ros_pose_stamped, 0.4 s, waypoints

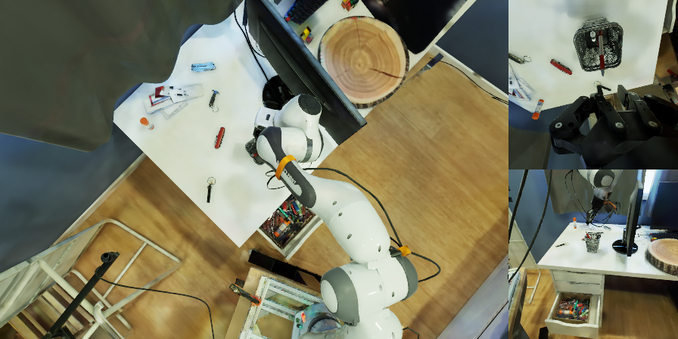R 492 424 219, -33 29 -90, -68 -73 1, 33. Camera 298 366 1474, 10 4 -99, 35 -94 0
pose: {position: {x: 0.4918, y: 0.4241, z: 0.2190}, orientation: {x: -0.906, y: 0.357, z: 0.213, w: 0.079}}
gripper: {position: 0.0329}

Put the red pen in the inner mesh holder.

pose: {position: {x: 0.4926, y: 0.4247, z: 0.2177}, orientation: {x: -0.906, y: 0.357, z: 0.213, w: 0.079}}
gripper: {position: 0.0327}
